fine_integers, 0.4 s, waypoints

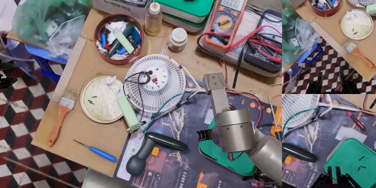R 308 -110 115, 8 6 -100, 41 -91 -2, 9. L 291 441 173, 38 -37 -85, -71 -71 0, 37. Camera 132 26 1097, 22 7 -97, 31 -95 0
30813,-11043,11478,-30321,-6512,-1377,890,29087,44138,17303,26165,-10888,7539,3687

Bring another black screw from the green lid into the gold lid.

31020,-19186,9933,-31350,-2145,-28,912,29092,44137,17312,26173,-10882,7535,3790
